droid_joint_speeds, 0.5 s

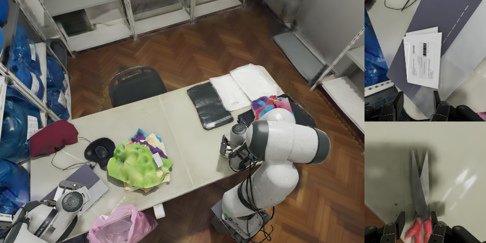R joints -21 3 -29 -169 -49 166 -38, 190 -535 29, -17 -12 -98, 59 -81 0, 45. L joints 14 1 -12 -146 68 156 -16, 517 362 165, 37 38 -85, -60 -60 -53, 50. Camera 65 -8 1217, 39 -31 -87, -62 -79 0

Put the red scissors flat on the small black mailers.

[-0.01, 0.11, -0.02, 0.03, -0.08, 0.08, 0.07, 0.50, 0.00, 0.00, 0.00, 0.00, 0.00, 0.00, 0.00, 0.44]
